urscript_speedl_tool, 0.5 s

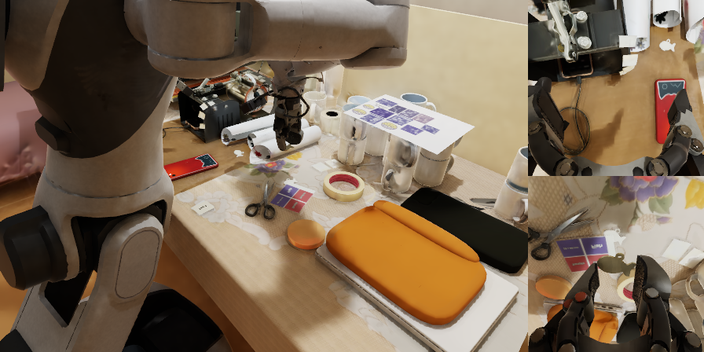R 65 505 893, -1 100 0, 60 0 80, 37. L -234 424 1092, 59 73 33, 49 -1 -87, 112. Camera 617, 0 56 83, 100 -1 0

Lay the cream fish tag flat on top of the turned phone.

speedl(in_tool([0.091, -0.048, 0.006, -0.01, -0.01, 0.01]), a=5) # right
rq_move(188) # right
speedl(in_tool([0.042, -0.095, -0.027, -0.01, 0.28, -0.02]), a=5) # left
rq_move(0) # left
